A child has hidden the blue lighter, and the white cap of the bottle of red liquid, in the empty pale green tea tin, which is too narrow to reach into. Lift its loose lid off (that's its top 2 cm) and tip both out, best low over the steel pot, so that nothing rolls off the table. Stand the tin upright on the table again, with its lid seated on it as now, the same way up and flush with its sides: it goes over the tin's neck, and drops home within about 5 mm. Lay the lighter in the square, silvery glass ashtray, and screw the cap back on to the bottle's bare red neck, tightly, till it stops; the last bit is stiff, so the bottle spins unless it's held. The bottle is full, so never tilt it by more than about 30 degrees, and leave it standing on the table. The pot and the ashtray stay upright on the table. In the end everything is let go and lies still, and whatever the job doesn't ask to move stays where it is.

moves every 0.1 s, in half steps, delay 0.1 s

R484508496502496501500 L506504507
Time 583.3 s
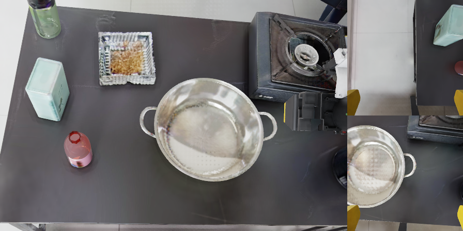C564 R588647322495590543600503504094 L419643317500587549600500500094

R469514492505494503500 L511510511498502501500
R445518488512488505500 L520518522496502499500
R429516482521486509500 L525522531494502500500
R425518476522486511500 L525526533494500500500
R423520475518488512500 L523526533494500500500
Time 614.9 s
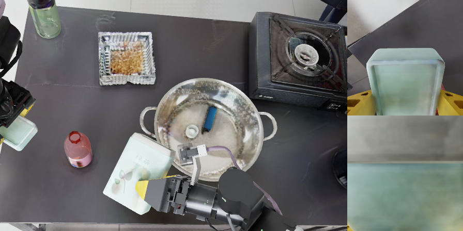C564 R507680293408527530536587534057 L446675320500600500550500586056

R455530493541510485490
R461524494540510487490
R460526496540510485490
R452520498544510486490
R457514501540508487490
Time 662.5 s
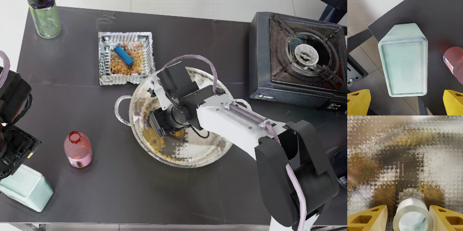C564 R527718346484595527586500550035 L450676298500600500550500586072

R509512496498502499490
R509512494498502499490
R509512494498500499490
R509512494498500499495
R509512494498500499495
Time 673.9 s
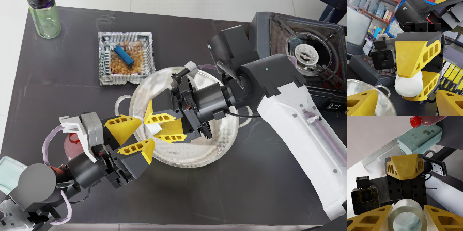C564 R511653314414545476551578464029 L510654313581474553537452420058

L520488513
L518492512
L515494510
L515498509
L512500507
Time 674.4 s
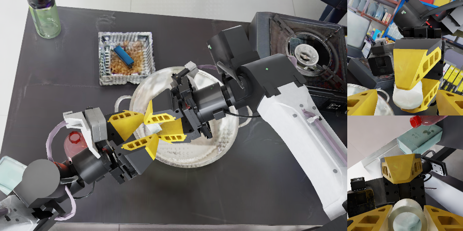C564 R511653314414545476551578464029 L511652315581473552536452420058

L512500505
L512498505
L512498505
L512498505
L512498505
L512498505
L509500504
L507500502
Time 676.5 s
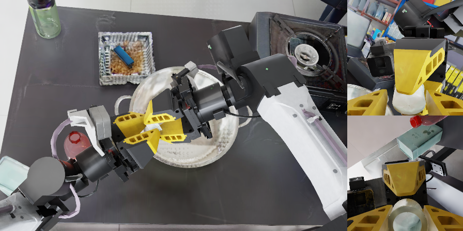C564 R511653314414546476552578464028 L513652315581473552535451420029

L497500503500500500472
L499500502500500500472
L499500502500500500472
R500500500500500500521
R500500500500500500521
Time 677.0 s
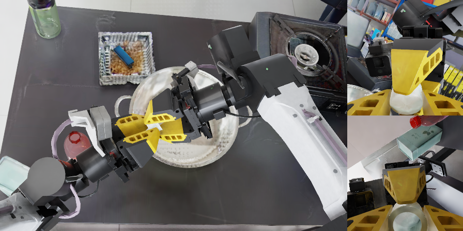C564 R511653314414546476552578464035 L513652315581473552535451420029

R500500500500500500513
hold
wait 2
R507496502 L495500495
R514492505 L490502492
R525486508 L479504491494496502490
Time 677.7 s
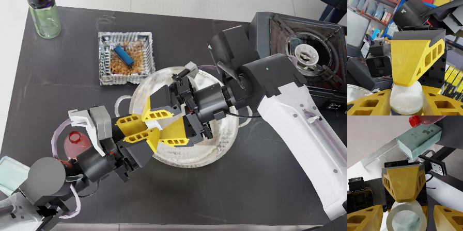C564 R512653313415546475552577463048 L513652315581473552535451420029

R535484515508500500500 L470506489488492501490
R536496519520500499500 L462508489475484500490
R530508519530498496500 L459512494467476500490
R525518510537498490500 L456514499460472498490
R524526504544498486500 L455514504460468496490
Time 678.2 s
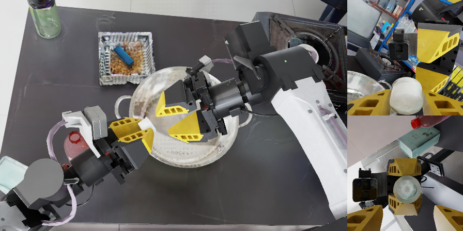C564 R518649315414548480551581472048 L509654315577487562544440433029

R522536498545500482500 L455512508458466497490
R520550499542502479500 L455508510459466494490
R516558498541502477500 L458488513462464489490
R514560496539502475500 L462476514463464487490
R508560492539502475500 L462478512464464489490
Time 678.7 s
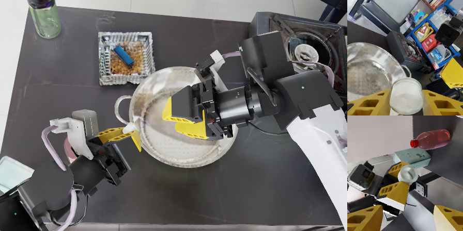C564 R520652315417556499556583500048 L503661316563515576559427466029

R505560495539504477500 L462480512464464489490
R500564494539504475500 L464482512466464488490
R500566494539506475500 L466480511465464486490
R497568495539508475505 L465482509465464486490
R497570495539508475505 L468484511463464487490
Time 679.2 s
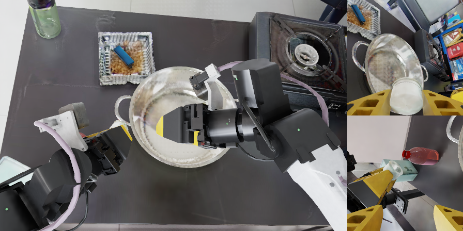C564 R518657313421558517561575526051 L496663317546540580564424501029

R493570496540510473508 L470490512464464489490
R491572496540512473506 L473498513463466491490
R489574499540512473508 L471500514463464491490
R490574501540514473505 L471500514463464491490
R486576502542516472507 L473500513463464491490
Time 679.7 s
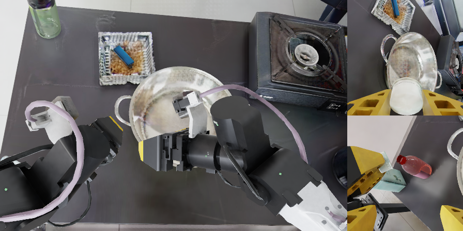C564 R511664309424556533565560547063 L491664317529563572562431536029

R484576500545516474505 L474502513463466491490
R484576500545518474508 L478504512461468492490
R484576500544518472506 L480506510461468492490
R480578501546520471507 L482508509461470492490
R476586502546520471505 L481510507461470492490
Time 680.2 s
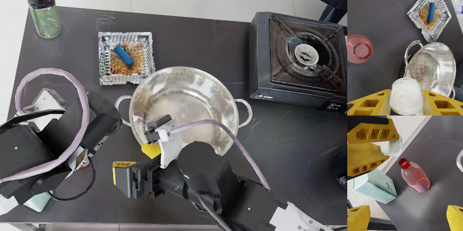C564 R500670305426545550567539563076 L484666319513582555552447567029

R477594500545520467508 L481510507459470492490
R477594498547522467506 L481510505459470494490
R477594500546522469507 L483512505459470494490
R480596501546522469505 L483512505459470494490
R495608514538520473500 L483512505459470494490
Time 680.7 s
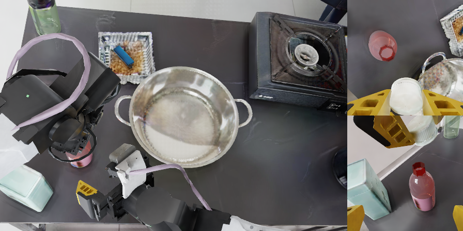C564 R487679301430531564570516569088 L479668320503595530536471589029

R508614523536520478500 L483514505457472495490
R520616530526518483500 L488516503464476495490
R526612526518514481500 L492520502472482497490
R527598524512512482500 L496518499479486497490
R527572518508510483500 L498512499487490497490
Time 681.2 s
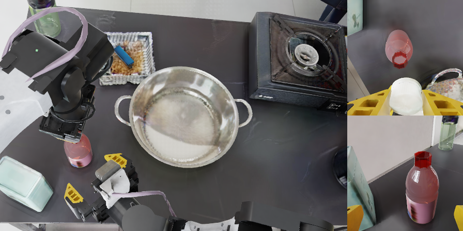C564 R482693305432516571573505568088 L476671321501600508523492597028

R526562520504510484500 L498516499489494499490
R522554521503510489500 L497520497492496500490
R518554522504510491500 L495524497492496502490
R514550521502508491500 L493526498490496503490
R511540518502508491500 L490526494491496504490
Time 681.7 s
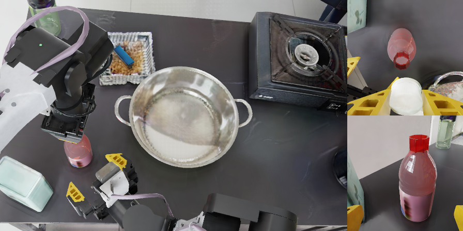C564 R483699307434516573574501567088 L476672321501600505521495598028

R507530519502506493500 L490530494489496505490
R501526518503506495500 L492532492491498504490
R501528520501506498500 L492536492489498505490
R504526515501506496500 L491532490491498504490
R507526511500506494500 L492528492491498504490
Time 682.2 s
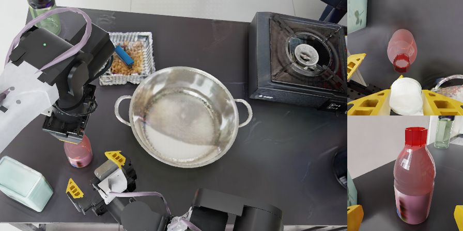C564 R482701310434514574575501566088 L476675321500600503520497598028

R508522508501506496500 L490524492493498504490
R508522508499506496500 L492524492493498504490
R510524508498506494500 L492522492493498504490
R510522508498506494500 L489522490493498504490
R510522508498506494500 L490522492493498504490
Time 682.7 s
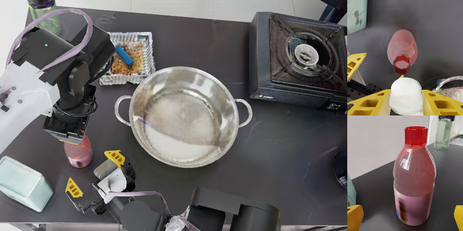C564 R482701310434514574575500566088 L476675321500600502520498598028

R510522508498506494500 L492522492493498504490
R510522508498506494500 L492522492493498504490
R510522508498506494500 L492522492493498504490
R508522508498504494500 L492522492493498504490
R508516506 L492522492493498504490
R505508505 L492516494494498502490
R502504501 L493510498
R502504501 L496504499
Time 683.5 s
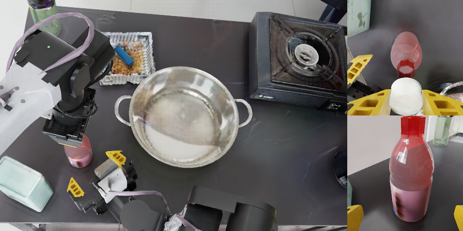C564 R482703310435516575575499566088 L475677320499600500519501598028

R502504501
R502504501
R502504501
R502504501
R502504501
R502504501
hold
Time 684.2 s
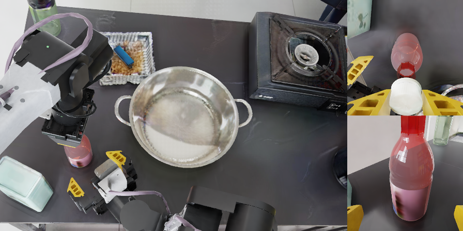C564 R483703310435516575575499566088 L475678320498600499519501598028

hold
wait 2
R498504507 L500500500
R495508512502502501500 L500502500
R487514522503502503500 L502504499
R481518530505500505500 L501506498
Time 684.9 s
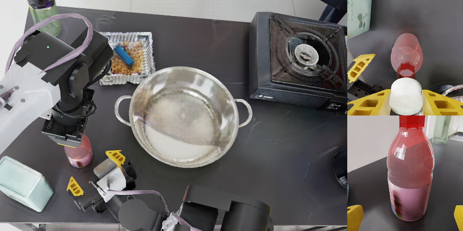C564 R482706312436516575576499565088 L475679320498600499519501598028

R475516531505500505500 L501506498
R472516528505496505500 L501506498
R477506514503494505500
R478502512503494505500 L501502498
R478500510503494505500 L501502498
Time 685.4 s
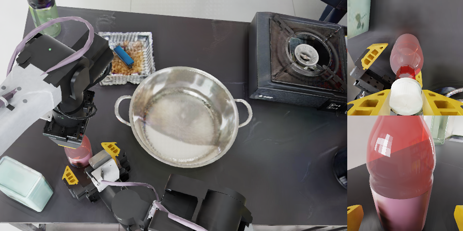C564 R478709319438512578578499562088 L475680320498600499519501598028

R478502512505494505500 L501502498
R485502506503494503500
R486502504502494501500 L501498498
R485498504503492503500 L501498498
R483500507503492503500 L501498498
